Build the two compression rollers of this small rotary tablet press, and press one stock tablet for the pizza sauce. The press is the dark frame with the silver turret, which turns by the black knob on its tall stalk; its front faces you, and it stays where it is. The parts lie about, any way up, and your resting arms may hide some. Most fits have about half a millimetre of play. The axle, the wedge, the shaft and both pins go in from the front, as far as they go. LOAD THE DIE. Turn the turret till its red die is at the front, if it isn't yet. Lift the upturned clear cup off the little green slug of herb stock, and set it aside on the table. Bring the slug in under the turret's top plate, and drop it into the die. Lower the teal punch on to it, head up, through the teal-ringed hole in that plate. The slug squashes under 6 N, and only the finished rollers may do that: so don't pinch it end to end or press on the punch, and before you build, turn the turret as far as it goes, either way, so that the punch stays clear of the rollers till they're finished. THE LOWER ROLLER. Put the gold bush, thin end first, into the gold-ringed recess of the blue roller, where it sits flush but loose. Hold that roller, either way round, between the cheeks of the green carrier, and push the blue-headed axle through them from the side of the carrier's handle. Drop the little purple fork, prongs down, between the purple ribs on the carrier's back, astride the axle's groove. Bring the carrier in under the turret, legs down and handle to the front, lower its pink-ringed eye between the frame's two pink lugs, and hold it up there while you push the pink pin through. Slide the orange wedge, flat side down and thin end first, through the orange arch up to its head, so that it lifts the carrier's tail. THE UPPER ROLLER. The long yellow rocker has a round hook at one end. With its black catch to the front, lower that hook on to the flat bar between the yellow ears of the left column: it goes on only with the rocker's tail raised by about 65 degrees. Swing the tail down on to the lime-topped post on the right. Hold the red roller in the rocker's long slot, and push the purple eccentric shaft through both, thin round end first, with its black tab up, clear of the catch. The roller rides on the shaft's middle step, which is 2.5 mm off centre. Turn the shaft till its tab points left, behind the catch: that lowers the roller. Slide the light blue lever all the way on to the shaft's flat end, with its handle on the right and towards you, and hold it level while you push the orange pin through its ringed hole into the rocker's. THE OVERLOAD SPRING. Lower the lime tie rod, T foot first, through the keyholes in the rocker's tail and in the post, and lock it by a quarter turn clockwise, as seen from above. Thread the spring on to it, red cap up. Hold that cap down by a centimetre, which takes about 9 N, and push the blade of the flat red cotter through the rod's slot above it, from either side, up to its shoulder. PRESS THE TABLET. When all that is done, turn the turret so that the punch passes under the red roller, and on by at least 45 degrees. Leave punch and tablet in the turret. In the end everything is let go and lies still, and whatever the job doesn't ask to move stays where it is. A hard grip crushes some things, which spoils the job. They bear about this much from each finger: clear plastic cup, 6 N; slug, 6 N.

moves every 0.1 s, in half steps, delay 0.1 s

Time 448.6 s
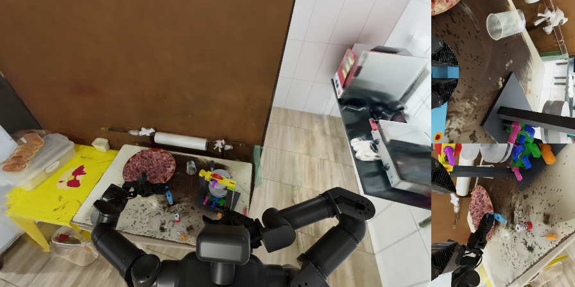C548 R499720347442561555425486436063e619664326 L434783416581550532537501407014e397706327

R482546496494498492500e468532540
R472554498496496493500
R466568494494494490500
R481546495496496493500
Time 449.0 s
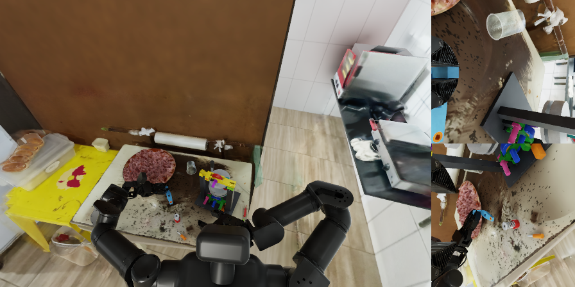C548 R494730347444566551426488434063e611669335 L434783416581550532537501407014e397706327

R481544495496496493500
R474556498496496491500
R468570497494496488500e446544539
R480546497496498493500e468536521
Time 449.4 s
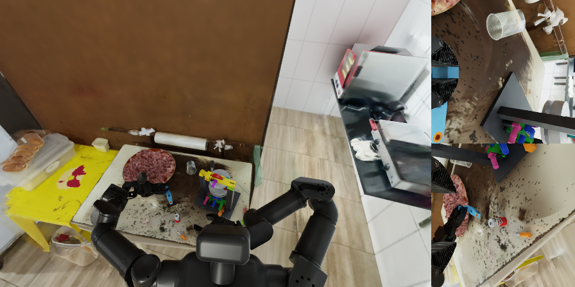C548 R489741346447570548427491432063e602672342 L434783416581550532537501407014e397706327

R479544495493496494500
R472554498496496493500
R468568497494494488500
R482544496496496493500
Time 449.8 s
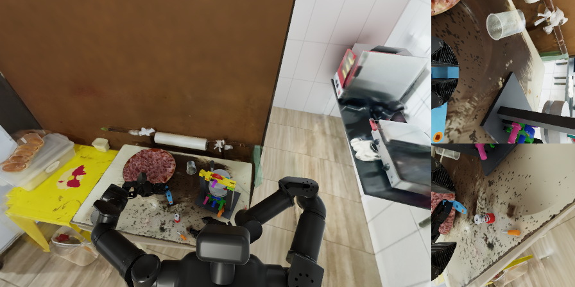C548 R483751346450574544429493430063e593678346 L434783416581550532537501407014e397706327

R482542498497498493500
R474558496496496491500
R468570495494494488500
R482544498496496493500e474538506
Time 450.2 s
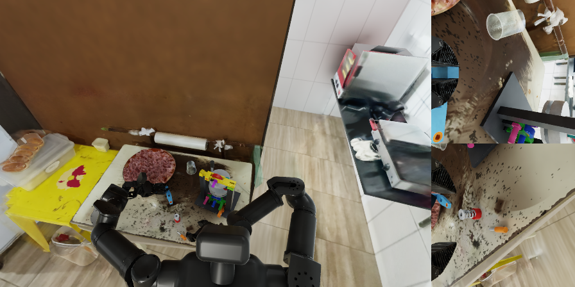C548 R478761345453578540431495428063e584682350 L434783416581550532537501407014e397706327

R482544498496496493500e474544504
R471554500496496493500
R466560496496496491500
R481542495497498493500
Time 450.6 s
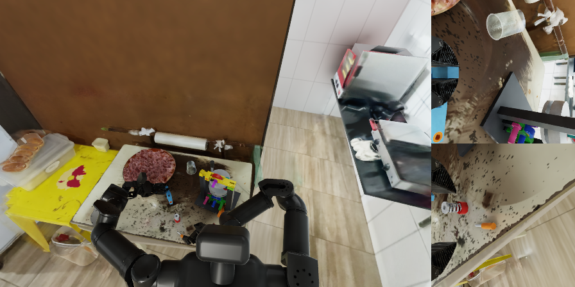C548 R473771345456582537433497426063e577689351 L434783416581550532537501407014e397706327

R486536497497498495500e482538498
R486536497497496495500e484544496
R484532496497498495500
R484524496497498495500
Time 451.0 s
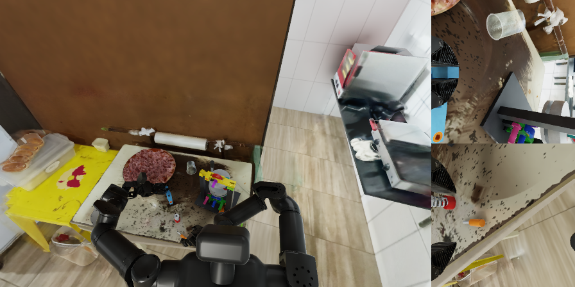C548 R470779344459584535434499425063e572695351 L434783416581550532537501407014e397706327

R488520497
R492518498e497536493
R494518499499498498500e502542492
R494516499
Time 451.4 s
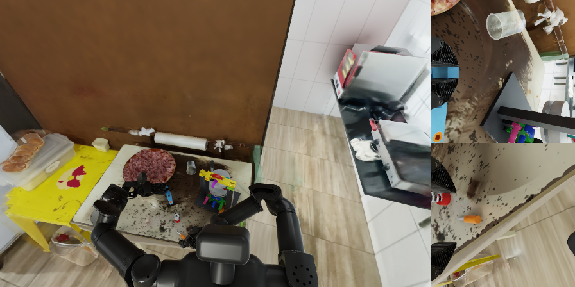C548 R468782344460586533435500424063e569699350 L434783416581550532537501407014e397706327

R493512503499500498500
R492514498
R495510497e497522495
R500506498e503520495
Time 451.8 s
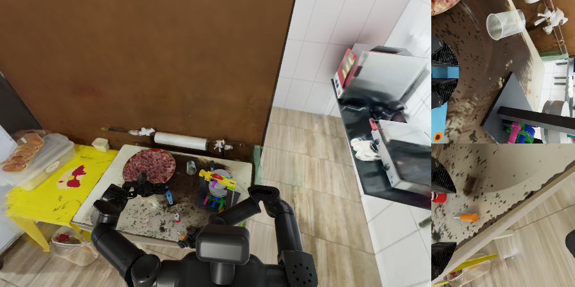C548 R467785344461586533436500423063e567702350 L434783416581550532537501407014e397706327

hold
hold
hold
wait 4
R497518505500502500477
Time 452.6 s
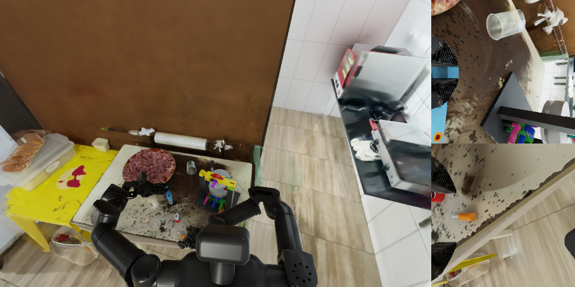C548 R467785344461586532436500423063e568705349 L434783416581550532537501407014e397706327

R492534508500504500477
R493534503498502500482
R494528499498500500493e499538487
R493524503e501542486
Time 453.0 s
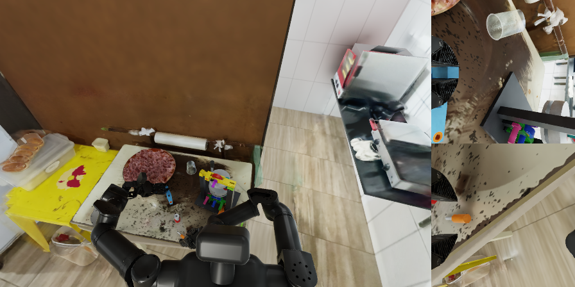C548 R466790346462586533434500424042e567708348 L434783416581550532537501407014e397706327

R494524499
R496514501
R496512499
R495514497e500526490
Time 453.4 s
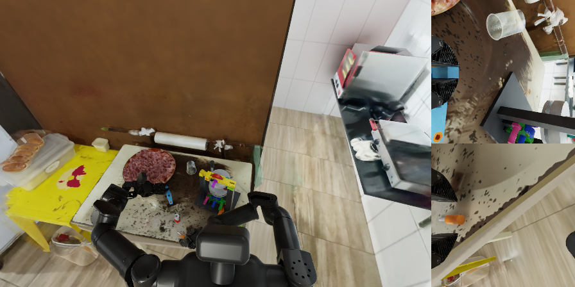C548 R465794347462586533434500425041e567713347 L434783416581550532537501407014e397706327

R495516497e501532486
R496514499
R498512501
R498506500500500500460
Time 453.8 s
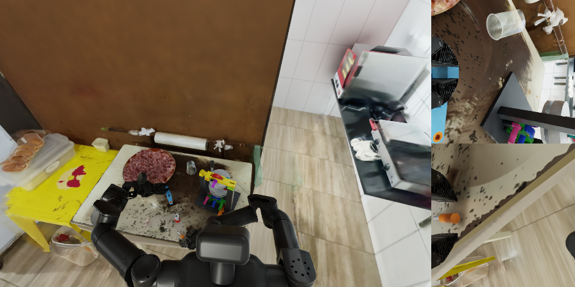C548 R464797347462586533434500425041e567717345 L434783416581550532537501407014e397706327

R499504498500500500460
R499502498500500500471
R499500496500500500488
R499500496500500500487
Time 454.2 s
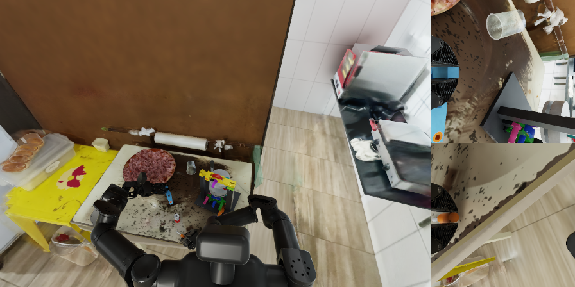C548 R464797347462586533434500425014e567717345 L434783416581550532537501407014e397706327

R497500495500500500488
R499500496
R499500498
hold
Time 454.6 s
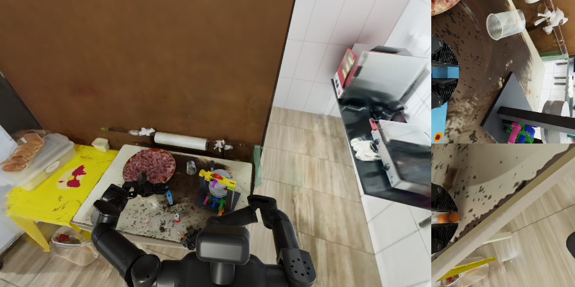C548 R464797347462586533434500425014e566717345 L434783416581550532537501407014e397706327

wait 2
R500478500
R500456500
R497440503
R501440506
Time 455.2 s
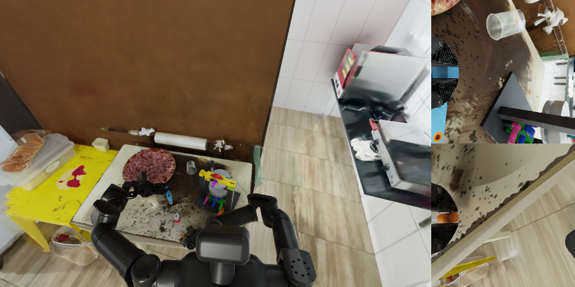C548 R464792346463587533434500425014e566716345 L434783416581550532537501407014e397706327

R501462506e508500500
R499484506e507510496
R500500502
R501500504
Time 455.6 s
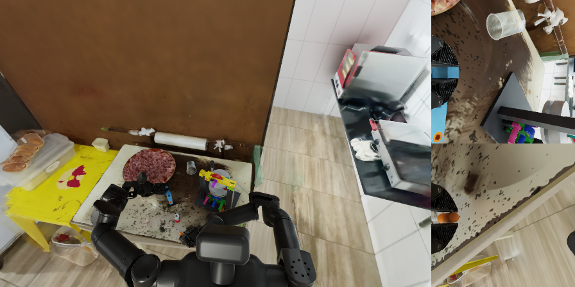C548 R464786346462586533434500425014e567715346 L434783416581550532537501407014e397706326

R501498504
R501498504
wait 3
L510494494505506505490
L517488490508512510490
L523480489510516509490
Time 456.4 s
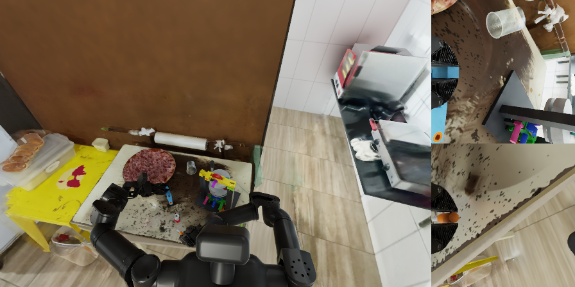C548 R464786347462586533434500425014e568715346 L435782415580551531534503406014e396705326

L523482491510514509490
R500494500498502508490 L521486488510512509490
R499488498496504518490e538528486 L523482489512514509490
R501486494495506519490e548534480 L523482489512516511490
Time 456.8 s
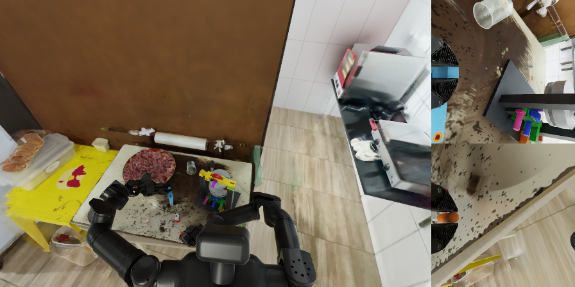C548 R464785347459585534433497425014e570716345 L439780413579555527524512404014e395701325

R500488490494506517490 L523482491510514509490
R500484492494504519490 L521482490510512509490
R499484494495506519490 L522484487510514510490
R501486494495506519490 L524482487510514510490
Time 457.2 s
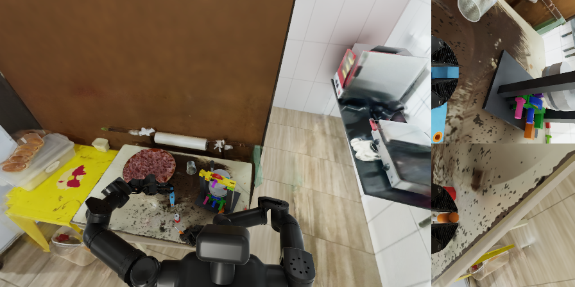C548 R464782347449580533432486428014e578721342 L443777410577559523513521403014e393697324

R500486490494504519490 L523484491510512509490
R503486495494506517490 L521484490510512509490
R499484494495506519490 L521484488510514510490
R499484494495506519490 L523482489512514511490
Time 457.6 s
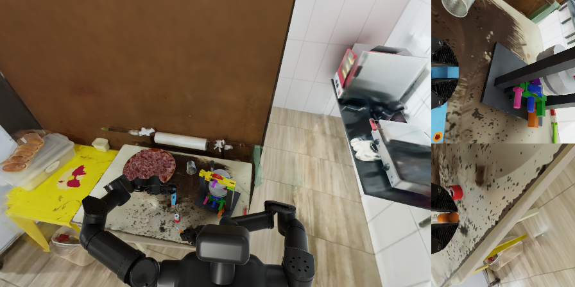C548 R464779346440573533432475431014e586724339 L447774408575563521502529404014e392694323

R502488492494506517490 L523484491510512509490
R501486494494506519490 L521484488510514509490
R501486494494506519490 L521484488510514510490
R501486494495506519490 L523482489512514511490
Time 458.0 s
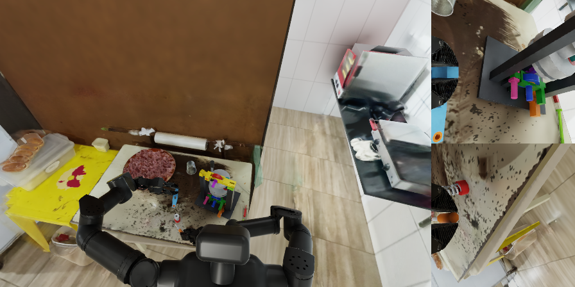C548 R464776346432565533433463435014e592727334 L452771406572567518490536407014e390691322

R499486494496504518490 L521484490510512509490
R502488492494506517490 L521484490510512509490
R501486494494506519490e524524467 L521484488510514510490
R502486492494506519490 L525482487510516509490
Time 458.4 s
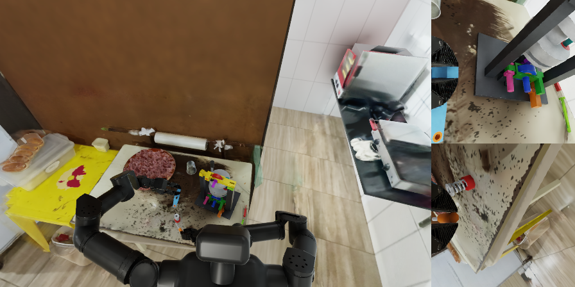C548 R464772345425557534437453438013e597730329 L456768403569571517479541411014e390688321

R503486497496506518490 L521484490510514509490
R501486496495506519490 L521484490510512509490
R501486496494506519490 L523482491512512511490
R501488494494506519490 L525482489512514511490
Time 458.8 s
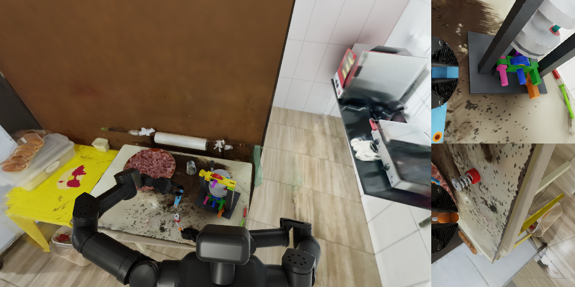C548 R464769345419547536441443442013e602734323 L460766401565574515468546417014e389686320

R501486496496506518490 L523482491510514509490
R503488497494506517490 L521482490510514509490
R503486497494506519490 L521484488512514511490
R504486499495506519490 L524482487512514511490
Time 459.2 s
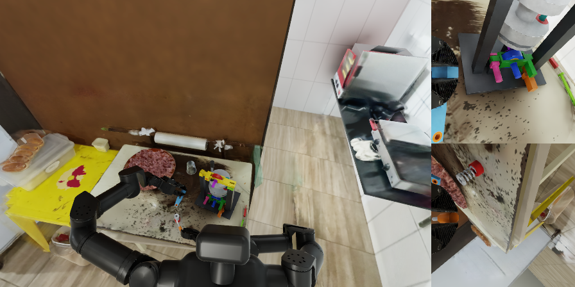C548 R464766345415537538447434446013e605736318 L464763399561578515456549425014e389684320

R504488499496506518490 L521484488510512509490
R504490501494506517490 L523482491510514509490
R504488501494506519490 L523484491510514510490
R505486503495506519490 L525482489512514511490
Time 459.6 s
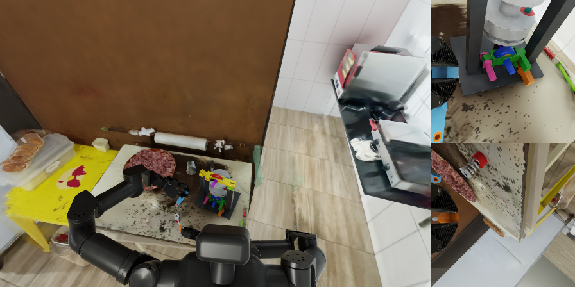C548 R465762345412526540455426450013e607739313 L468760396557581515446551433014e389682319

R506490501494506517490 L523484489510514509490
R505490503494506517490 L521484488510514509490
R505488505495506519490 L521484488512514511490
R505488505495506519490 L525482487512514511490
